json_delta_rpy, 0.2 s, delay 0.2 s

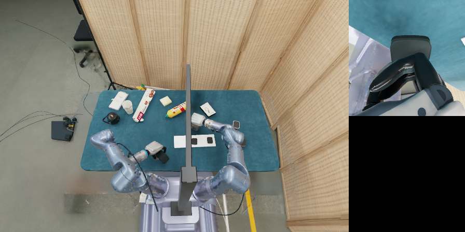R 505 -112 54, -6 3 -100, 38 93 0, 57, tips -25 92 116, -40 139 132, -35 80 77, -48 80 63, -63 77 56. L 239 133 80, -37 -45 -81, 77 -63 0, 46, tips 14 96 111, 33 137 133, 34 76 83, 44 79 65, 61 78 58. Camera -173 17 1266, 52 3 -85, 4 -100 -1

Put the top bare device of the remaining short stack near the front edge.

{"right": {"position": {"x": -10.4, "y": 5.6, "z": 17.8}, "grip": 0.37}, "left": {"grip": 0.29}}
